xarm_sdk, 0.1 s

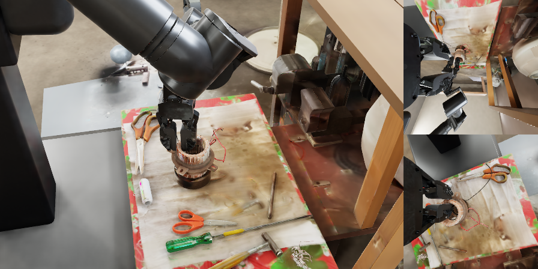R 214 -29 112, 0 0 -100, 95 -30 0, 13. L 296 173 324, 0 -84 -54, 0 -54 84, 41. Camera 102 -855 923, 15 72 -68, 98 -20 0
right.set_servo_cartesian([214.5, -29.5, 111.6, -179.9, -0.2, 72.3])
right.set_gripper_position(135)
left.set_servo_cartesian([295.8, 172.7, 323.8, 122.9, -0.1, 0.1])
left.set_gripper_position(422)

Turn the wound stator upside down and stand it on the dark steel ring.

right.set_servo_cartesian([214.5, -29.9, 108.2, -179.9, -0.1, 72.1])
right.set_gripper_position(0)
left.set_servo_cartesian([295.7, 172.5, 324.0, 122.8, 0.0, 0.1])
left.set_gripper_position(429)
